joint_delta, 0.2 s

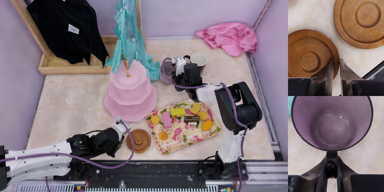R joints 19 105 50 21 -8 -6, 429 -135 41, 73 41 -55, 49 -87 0, 13. L joints -66 46 16 -23 -15 -19, 111 135 26, 48 -43 -76, -67 -74 0, 11. Camera -180 -23 954, 50 4 -86, 1 -100 -5

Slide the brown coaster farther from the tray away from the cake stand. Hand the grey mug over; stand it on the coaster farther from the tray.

R500456528395496496487 L514465545389516524489
